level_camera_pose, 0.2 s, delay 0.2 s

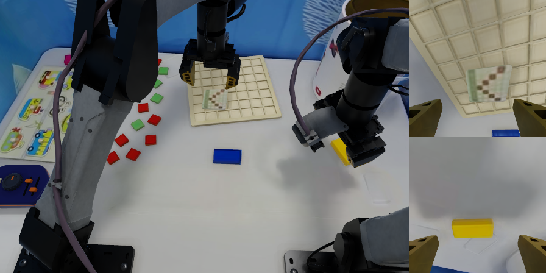R 254 484 311, 11 99 3, -31 0 95, 81. L -1 485 475, -4 99 -10, 99 2 -15, 73. Camera 539, -2 83 55, 100 3 0
R563621328511599503469500595081 L500621369496599490599502485073

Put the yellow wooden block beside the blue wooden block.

R567624327512599503468501595082 L504624370499600492599500486072
